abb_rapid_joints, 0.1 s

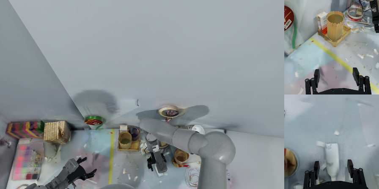R joints 82 13 -123 -70 5 -59 69, 301 -109 34, -46 -17 -87, -36 93 1, 59. L joints -76 105 127 -129 -50 -6 -8, 279 224 149, 59 -59 -56, -71 -71 0, 70. Camera 71 -50 1278, 46 2 -89, 1 -100 -2
T_ROB_R: MoveAbsJ [82.1,13.1,-123.4,-70.0,4.8,-59.0,68.7], vmax, fine, tool0;
T_ROB_R: g_MoveTo 58.9;
T_ROB_L: MoveAbsJ [-76.2,104.5,127.4,-129.3,-49.7,-6.5,-7.7], vmax, fine, tool0;
T_ROB_L: g_MoveTo 69.6;

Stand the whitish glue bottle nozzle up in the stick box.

T_ROB_R: MoveAbsJ [82.2,12.1,-126.1,-70.3,2.2,-58.1,64.6], vmax, fine, tool0;
T_ROB_R: g_MoveTo 58.3;
T_ROB_L: g_MoveTo 70.3;
